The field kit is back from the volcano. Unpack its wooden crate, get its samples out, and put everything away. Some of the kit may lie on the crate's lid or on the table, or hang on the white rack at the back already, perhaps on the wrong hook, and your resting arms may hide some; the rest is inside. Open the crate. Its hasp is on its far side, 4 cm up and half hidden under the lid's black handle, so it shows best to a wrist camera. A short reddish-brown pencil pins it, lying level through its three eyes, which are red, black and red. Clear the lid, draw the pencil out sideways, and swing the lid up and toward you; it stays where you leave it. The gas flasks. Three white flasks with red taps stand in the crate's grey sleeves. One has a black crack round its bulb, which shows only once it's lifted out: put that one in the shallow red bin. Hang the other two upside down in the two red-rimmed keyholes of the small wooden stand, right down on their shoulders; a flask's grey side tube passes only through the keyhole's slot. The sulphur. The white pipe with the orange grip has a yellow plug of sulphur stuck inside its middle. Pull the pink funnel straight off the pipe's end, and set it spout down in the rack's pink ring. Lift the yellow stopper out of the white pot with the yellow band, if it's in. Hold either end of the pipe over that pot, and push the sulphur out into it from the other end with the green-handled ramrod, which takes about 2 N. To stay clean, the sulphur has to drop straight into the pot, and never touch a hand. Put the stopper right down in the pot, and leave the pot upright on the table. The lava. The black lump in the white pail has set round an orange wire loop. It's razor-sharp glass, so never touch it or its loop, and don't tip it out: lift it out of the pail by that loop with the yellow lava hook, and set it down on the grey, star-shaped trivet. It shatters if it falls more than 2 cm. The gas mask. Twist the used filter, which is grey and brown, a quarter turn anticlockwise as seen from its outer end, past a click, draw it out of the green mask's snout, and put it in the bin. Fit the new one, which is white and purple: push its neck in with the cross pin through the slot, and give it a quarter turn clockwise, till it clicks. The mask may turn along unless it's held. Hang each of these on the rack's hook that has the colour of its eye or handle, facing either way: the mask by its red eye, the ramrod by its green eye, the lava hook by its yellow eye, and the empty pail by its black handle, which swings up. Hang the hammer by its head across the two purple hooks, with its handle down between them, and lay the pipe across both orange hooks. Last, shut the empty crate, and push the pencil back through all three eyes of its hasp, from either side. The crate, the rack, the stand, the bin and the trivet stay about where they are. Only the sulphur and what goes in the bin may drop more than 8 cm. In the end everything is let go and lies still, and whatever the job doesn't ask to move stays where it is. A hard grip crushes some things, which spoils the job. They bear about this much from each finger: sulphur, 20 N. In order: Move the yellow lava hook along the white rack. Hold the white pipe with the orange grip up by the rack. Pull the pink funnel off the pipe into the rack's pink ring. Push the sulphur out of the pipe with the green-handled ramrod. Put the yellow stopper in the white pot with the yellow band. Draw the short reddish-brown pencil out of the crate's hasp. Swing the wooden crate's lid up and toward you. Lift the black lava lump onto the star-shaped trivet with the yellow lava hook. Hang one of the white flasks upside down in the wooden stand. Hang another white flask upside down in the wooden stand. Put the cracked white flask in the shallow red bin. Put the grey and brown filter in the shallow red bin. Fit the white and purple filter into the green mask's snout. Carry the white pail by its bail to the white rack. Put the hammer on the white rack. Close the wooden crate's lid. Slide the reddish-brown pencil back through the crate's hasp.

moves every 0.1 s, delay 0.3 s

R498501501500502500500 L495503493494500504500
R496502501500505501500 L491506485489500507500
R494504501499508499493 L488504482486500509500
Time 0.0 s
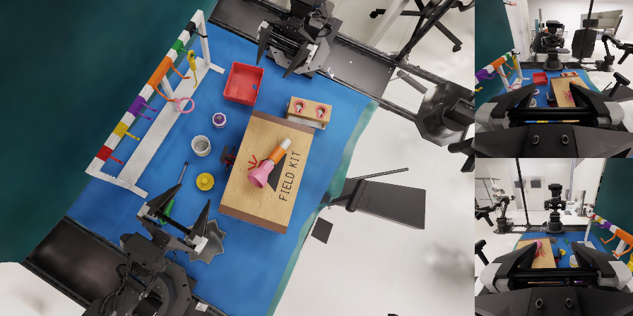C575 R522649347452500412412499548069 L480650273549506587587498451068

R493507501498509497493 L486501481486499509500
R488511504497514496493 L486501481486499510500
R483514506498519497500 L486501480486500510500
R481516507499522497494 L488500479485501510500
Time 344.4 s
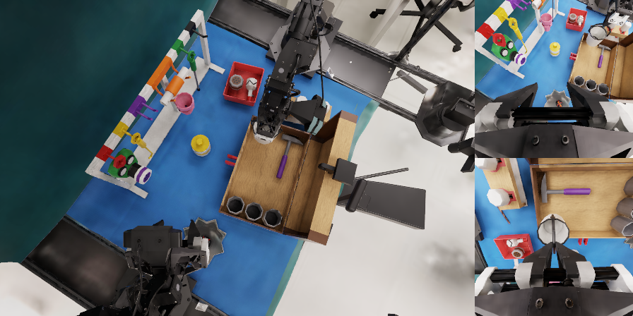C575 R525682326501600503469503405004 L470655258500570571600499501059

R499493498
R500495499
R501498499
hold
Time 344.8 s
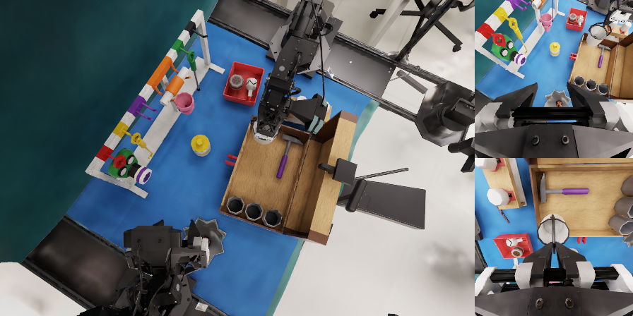C575 R524681326500600501469501405004 L470655258500570571600499501059

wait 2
R495497508500508500497
R490494516500516500497
R486491524501521499497
R484494527502523499497
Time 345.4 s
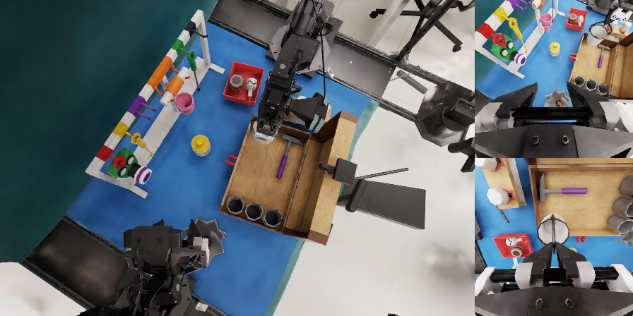C575 R524679326500600500468500405004 L470655258500570571600499501059

R486495528502523499497
R486496527502522499497
R487496527502522499497
R486495527502522499497
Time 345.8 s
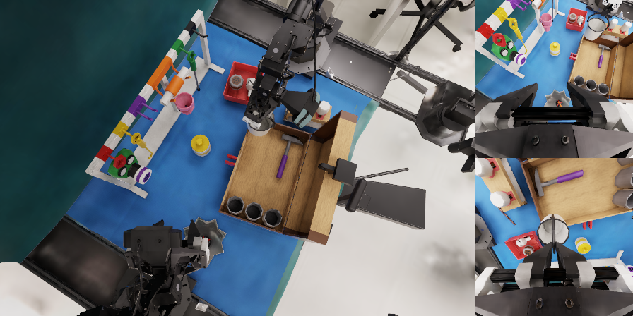C575 R519675332499600499445499416004 L470655258500570571600499501059

R486495526501522499497
R486496527502522499497
R487497526502522499497
R487497526502522499497
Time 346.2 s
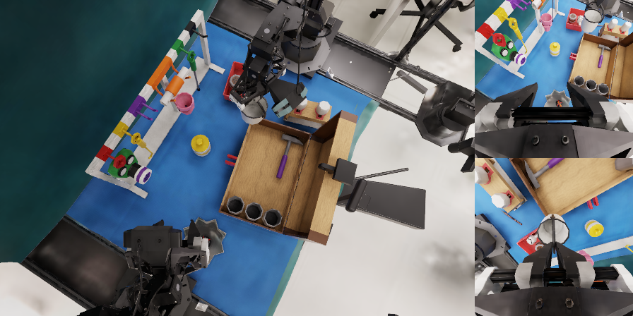C575 R514672340499600499424499435004 L470655258500570571600499501059

R487496526501522498497
R486496526501522498497
R486497526501523498497
R487497525501523498497
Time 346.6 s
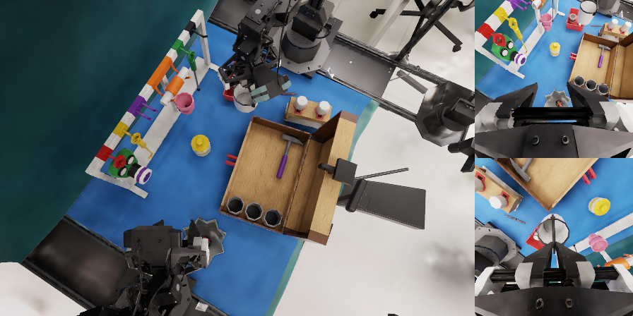C575 R509668349499600499409498458004 L470655258500570571600499501059

R487496525502522498497
R487496525502522498497
R486495524501522499497
R485493523500522500497
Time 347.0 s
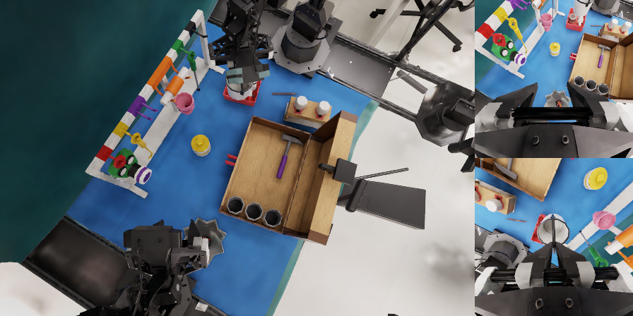C575 R504666356499600499402499482004 L470655258500570571600499501059

R484493523500522499497
R484492524500523499497
R484492524501523499497
R486493520500520499497
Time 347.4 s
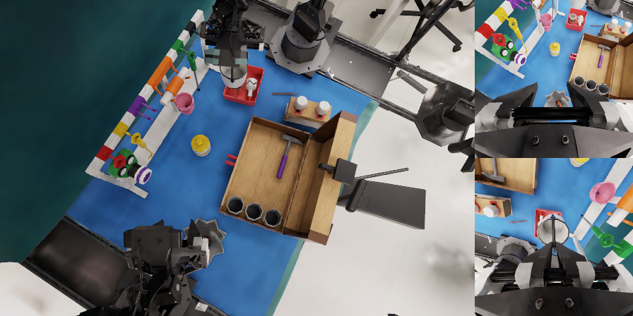C575 R500663365500600500400500509004 L470655258500570571600499501059

R489497514500514499497
R489499510500508499497
R489501508500504499497
R489503507501503499497
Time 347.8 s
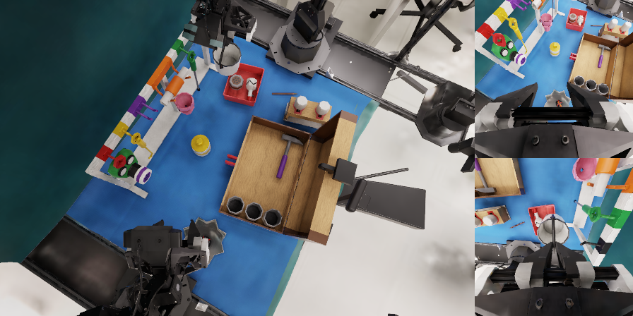C575 R494659374500600500407500538004 L470655258500570571600499501059

R490505506501503499497
R490505505
R489505505
R490505505501502498497
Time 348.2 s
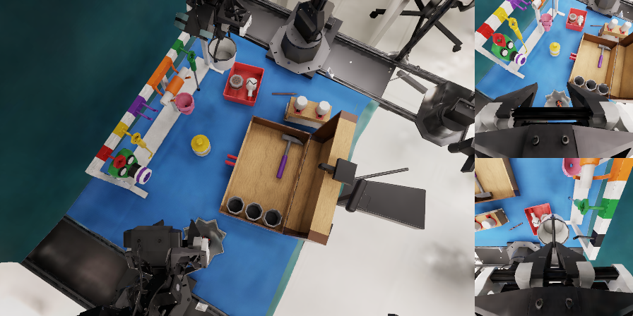C575 R491658376499600500410499544004 L470655258500570571600499501059

R490504505
R493505503
R495506502
R496506500
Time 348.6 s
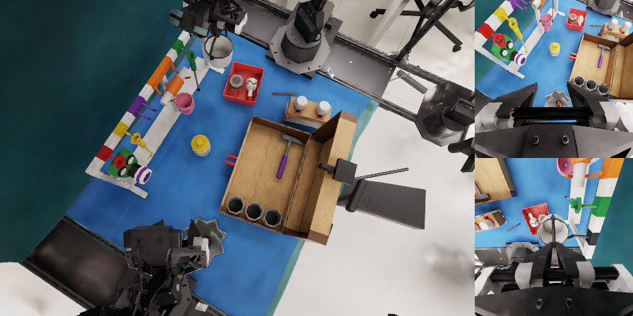C575 R489658378499600500411499546004 L470655258500570571600499501059

R497506500
R498505500
R498505500
R498504500
R498503501
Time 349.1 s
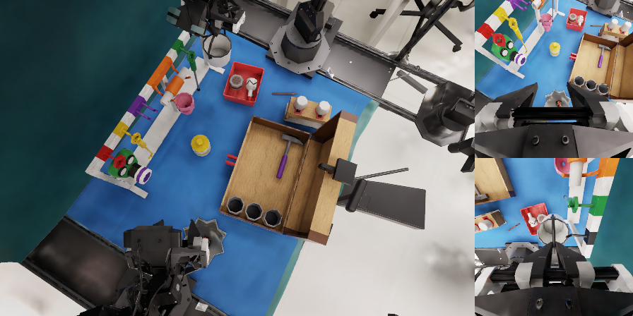C575 R488658379499600500412499547004 L470655258500570571600499501059

hold
hold
hold
hold
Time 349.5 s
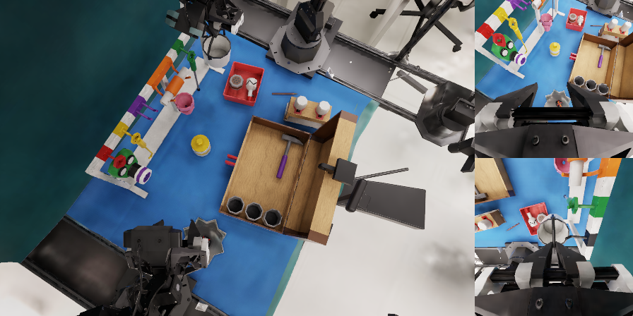C575 R487659379501600501411500546004 L470655258500570571600499501059

R494500503
R488500506
R484501509
R483501509
R489500506
R490500505
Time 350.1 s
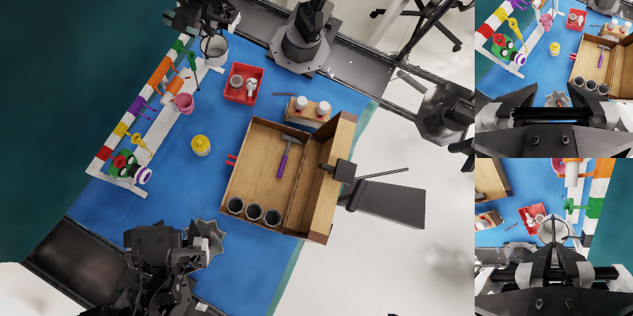C575 R485659380501600501411500546004 L470655258500570571600499501059

R491500504
R490501505
R494500504
R496502502
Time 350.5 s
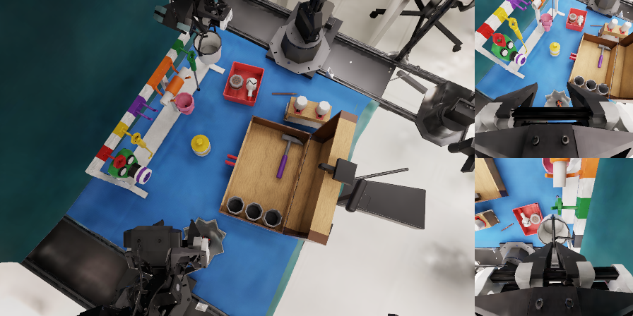C575 R481659382501600501411500546004 L470655258500570571600499501059

R498505501
R498507501
R499508503
R500509503
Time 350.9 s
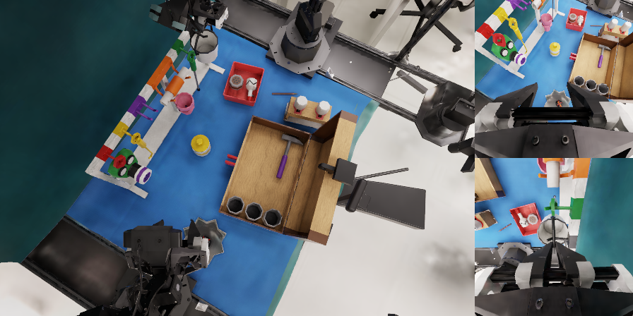C575 R478660384501600501411500546004 L470655258500570571600499501059

R501508502
R502505501
R503504501
R503503501
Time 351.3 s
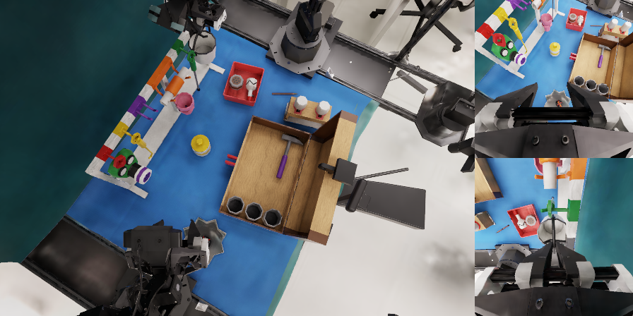C575 R476662384500600500411499546004 L470655258500570571600499501059

R503503501
R502503501
R502502501
hold
hold
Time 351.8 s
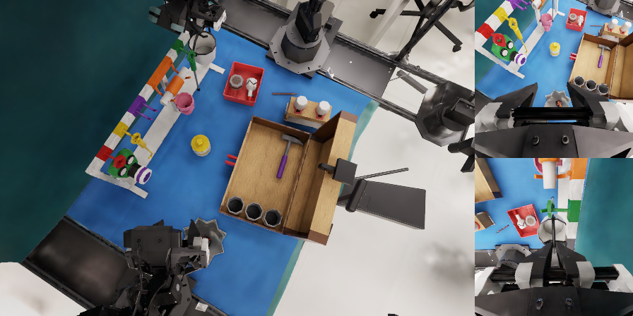C575 R477662384500600501411500546004 L470655258500570571600499501059

hold
hold
R501500500500500500515
R500499500500500501515
R500500500500500500511
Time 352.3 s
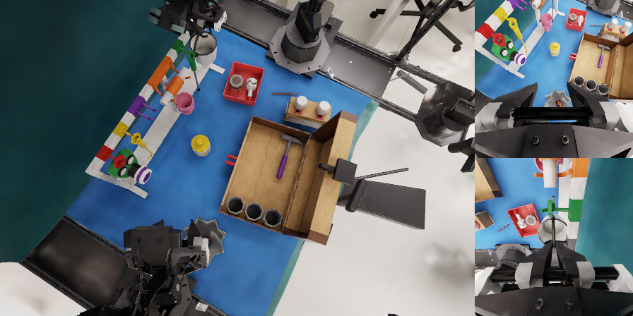C575 R477663384501600501411500546004 L470655258500570571600499501059

hold
hold
hold
hold
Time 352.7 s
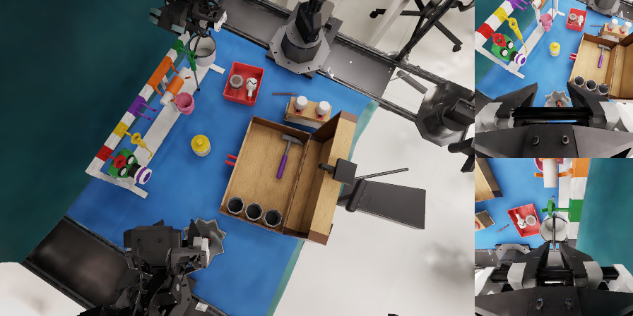C575 R477663384501600501411500546018 L470655258500570571600499501059

hold
hold
hold
hold
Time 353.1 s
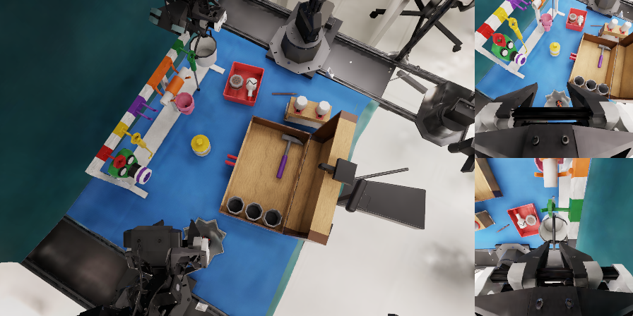C575 R477663384501600501411500546018 L470655258500570571600499501059

hold
hold
hold
hold
hold
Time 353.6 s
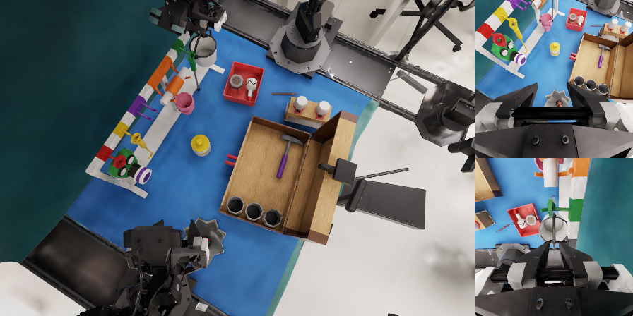C575 R477663384501600501411501546018 L470655258500570571600499501059

hold
hold
hold
hold
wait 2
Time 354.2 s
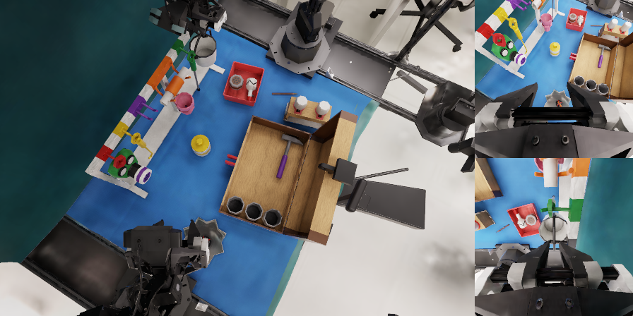C575 R477663384501600501411501546018 L470655258500570571600499501059

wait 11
R500487499
R500474499
R500467499
R500466499
R514491485500499500500
R528515470
R539529459500496499505
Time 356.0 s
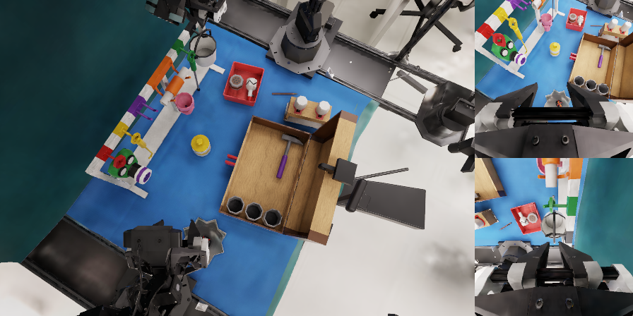C575 R477654384500600501411500546018 L470655258500570571600499501059

R543532456501494499505
R543533458501495499506
R543534459501496499500
R544534459501496499505
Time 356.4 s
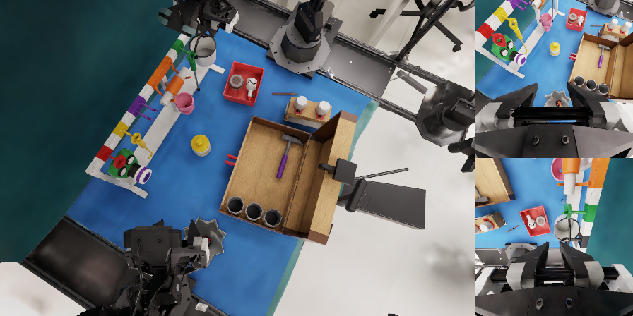C575 R486657375500600500411500545021 L470655258500570571600499501059

R544535459501496499500
R544534460501496500505
R544535460501496499500
R544536460501496499505
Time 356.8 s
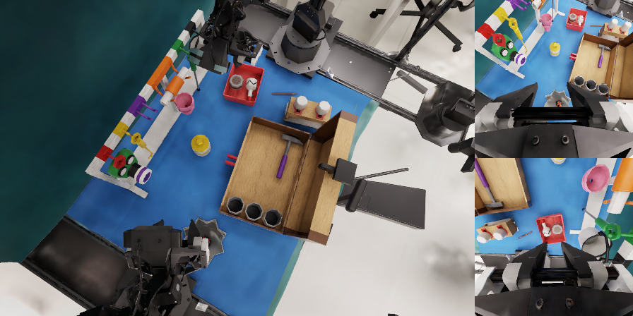C575 R500667360500600500409500542028 L470655258500570571600499501059

R544537461502496499500
R544537461502496499500
R544537461502495499500
R544538461502495499500
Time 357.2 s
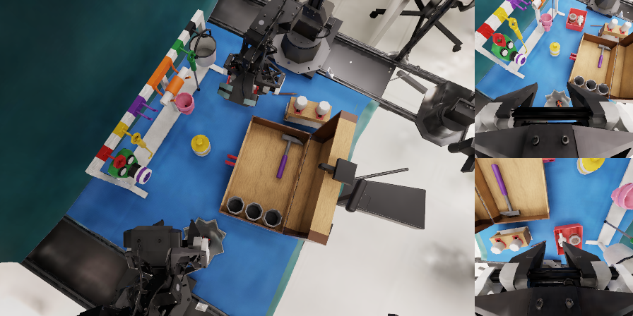C575 R513676347500600499408500539033 L470655258500570571600499501059

R544537461502496499500
R544536461502496499500
R543534459500496500500
R533537469500497500500
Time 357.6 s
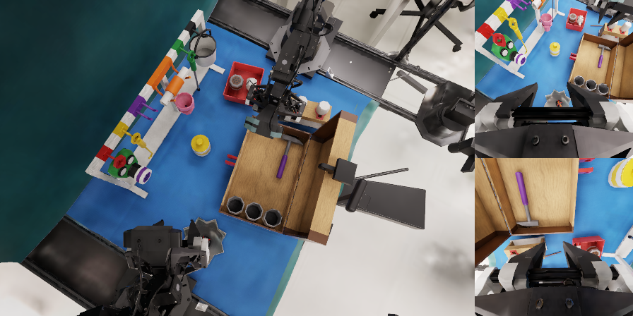C575 R529689332500600500406500535034 L470655258500570571600499501059

R523539480
R511526490
R505514497
R504507501
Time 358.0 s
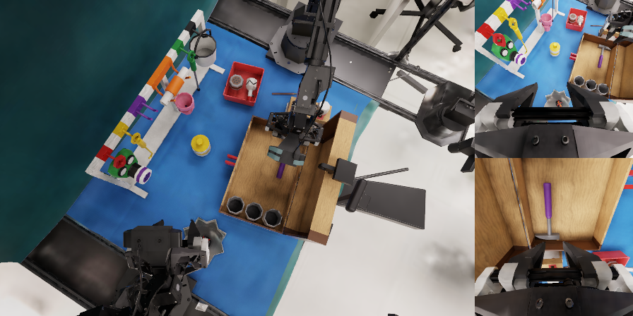C575 R542701319501600500405501531034 L470655258500570571600499501059

R504505502
R504504502
R504504502
R503503502
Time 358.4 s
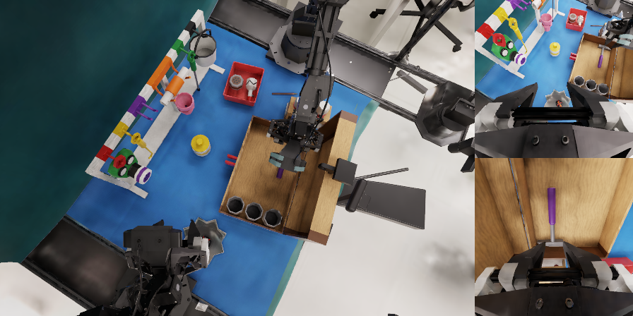C575 R543705317501600499405501531034 L470655258500570571600499501059

R501502501
hold
hold
hold
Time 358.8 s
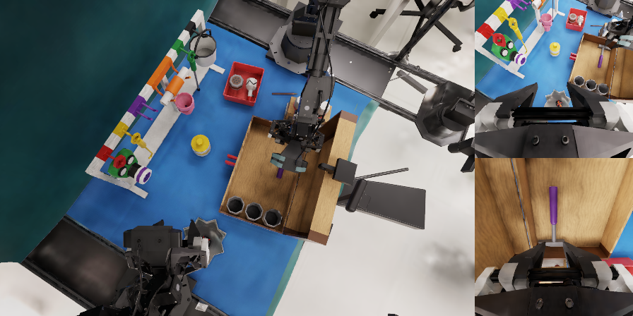C575 R544706318501600500405501531034 L470655258500570571600499501059

hold
R500511500
R500521500
R500525501
R500516500
R500513500
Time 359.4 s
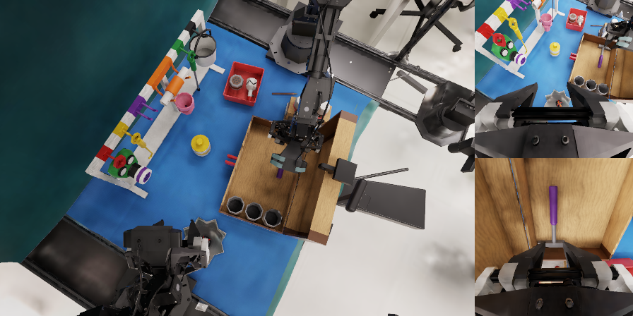C575 R544708318501600500405501531034 L470655258500570571600499501059

R501513500
R501513501
R501511501
R501510500
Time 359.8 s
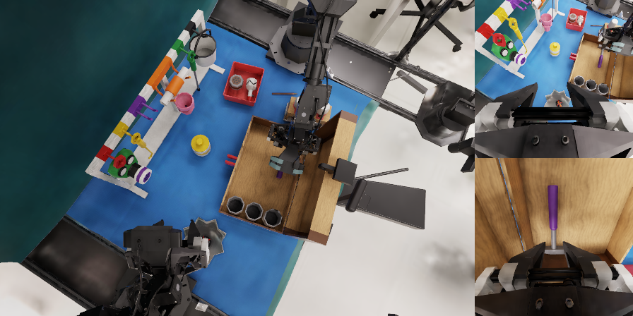C575 R544715318501600500405500531034 L470655258500570571600499501059

R501509500
R501509501
R501508500
R501506500
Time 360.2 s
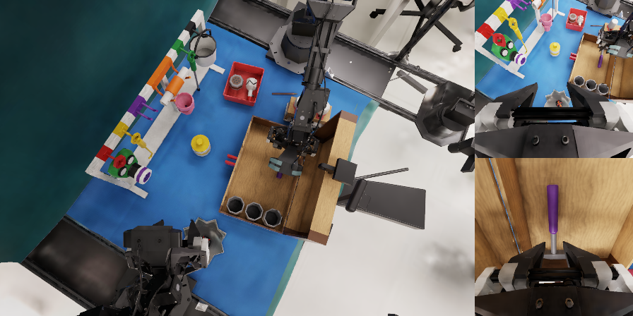C575 R544718318501600500405500531034 L470655258500570571600499501059

R501503500
hold
hold
hold
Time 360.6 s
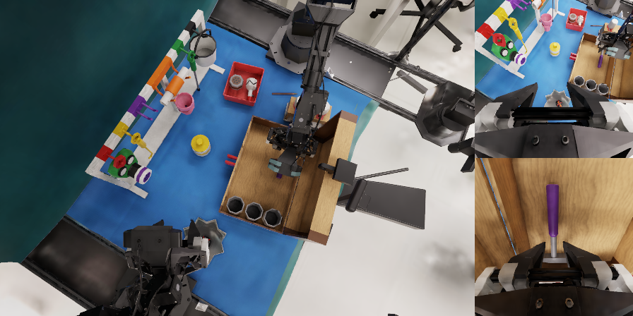C575 R544721318501600500405500531034 L470655258500570571600499501059

hold
R500500500500500500465
R500500500500500500465
R500500500500500500480
R500500501501500500489
R500500500500500500489
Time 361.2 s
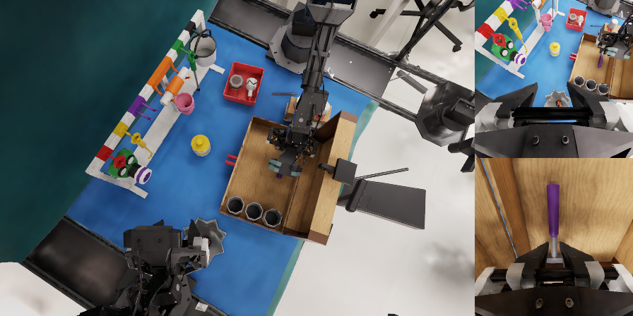C575 R544721318501600500405501531016 L470655258500570571600499501059

R500500501500500500489
R500487500
R500475500
R500464499
R499456494
R498454493497500501490
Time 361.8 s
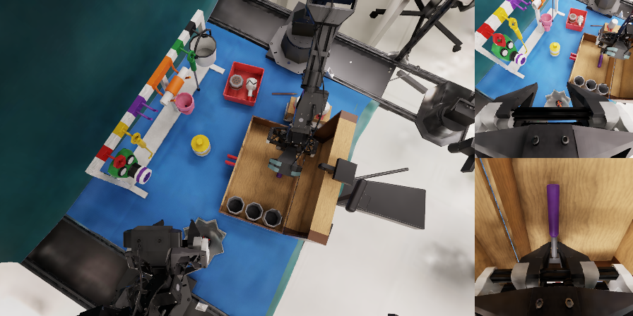C575 R545720319501600502405500531011 L470655258500570571600499501059

R498455493497500501490
R498468494497501501490
R499479494497501501490
R499488495497501501490
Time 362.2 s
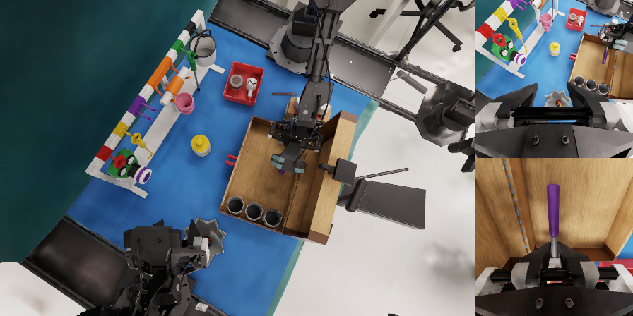C575 R545709319501600504405500530011 L470655258500570571600499501059

R498489494497501501490
R498489494496501501490
R498490494496501501490
R498492495497501501490
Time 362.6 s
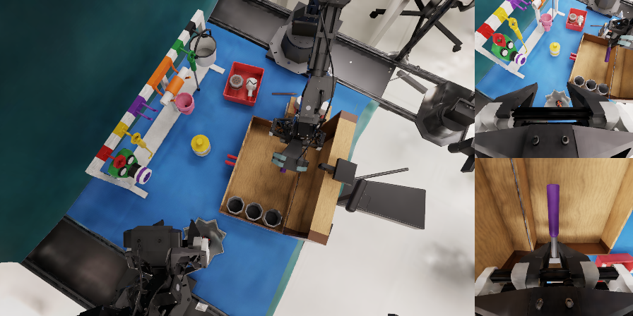C575 R545705319501600504405500531011 L470655258500570571600499501059

R499496497
R499498498
hold
hold
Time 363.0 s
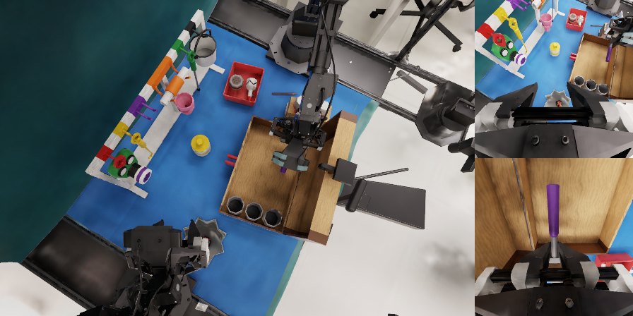C575 R545703318501600501405500531011 L470655258500570571600499501059

hold
R487494501506494502490
R473489501512488504490
R464489502516486505490
R459491504518486506490
R458491504519486506490
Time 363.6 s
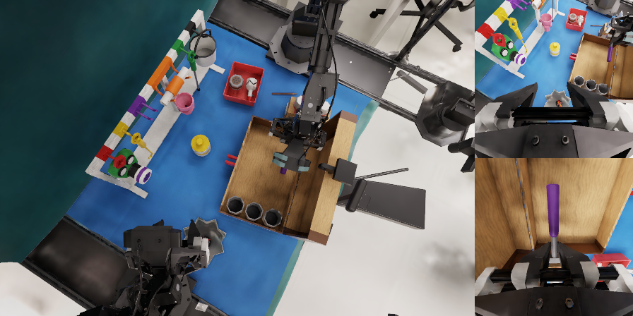C575 R544701318499600502404499529011 L470655258500570571600499501059

R460491504519486506490
R460491504518486506490
R460490504518486507490
R459490504519486507490
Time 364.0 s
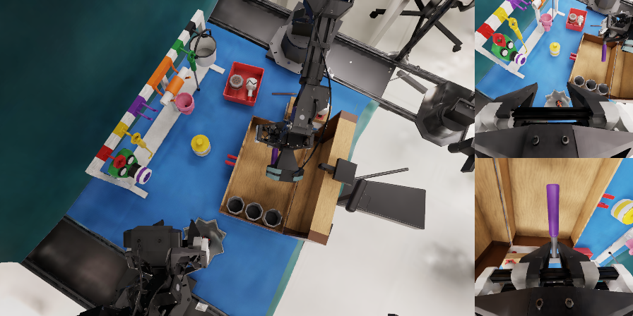C575 R530694317488597521401487506011 L470655258500570571600499501059

R459489504519486507490
R459489504519486507490
R458488504518486507490
R458488504518486507490
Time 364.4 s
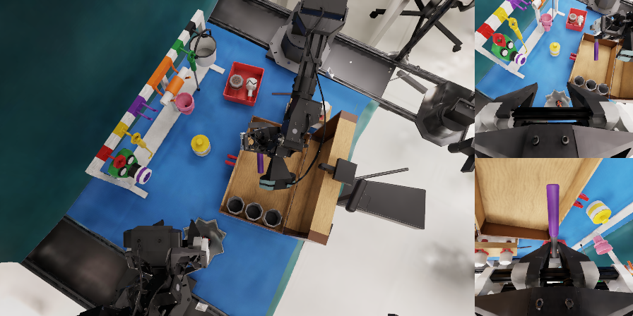C575 R519690317476591535403480487011 L470655258500570571600499501059

R458488504518487507490
R458488504518487507490
R459488504518486507490
R458487504519486508490
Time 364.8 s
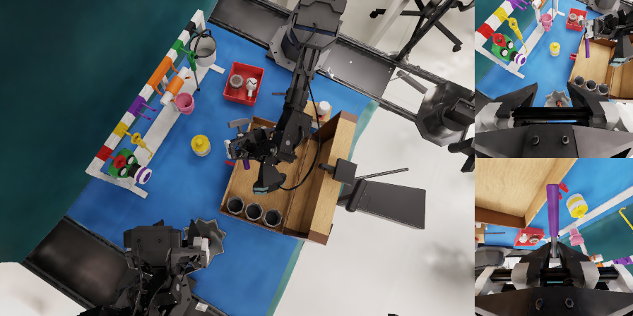C575 R503684317459578547411477461011 L470655258500570571600499501059

R458486504518487508490
R458486504518487508490
R457486504518486508490
R458487503518486507490
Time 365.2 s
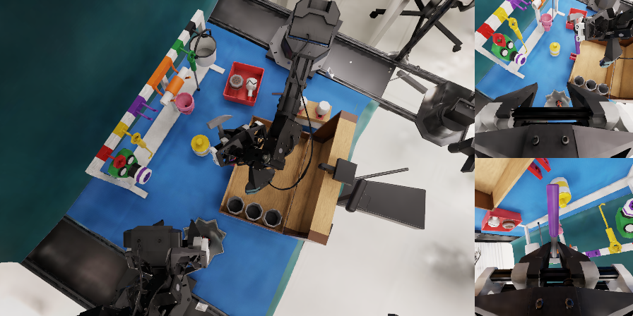C575 R490678317443564552422480440011 L470655258500570571600499501059

R458487503518486507490
R458487503519486508490
R458487503519485508490
R457493509516489506490
